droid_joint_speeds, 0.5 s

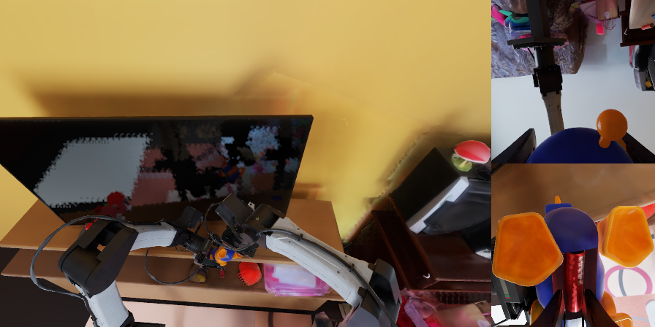R joints 54 98 89 -61 0 75, 231 6 185, 21 28 -94, -32 -88 -34, 15. L joints -24 104 46 -11 76 -106, 215 37 99, -31 -92 -23, 94 -34 10, 54. Camera -57 -34 836, 70 3 -71, 6 -100 2

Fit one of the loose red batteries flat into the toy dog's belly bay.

[0.00, 0.00, 0.01, -0.01, 0.00, 0.01, 0.85, 0.00, 0.00, 0.00, 0.00, 0.00, 0.00, 0.86]
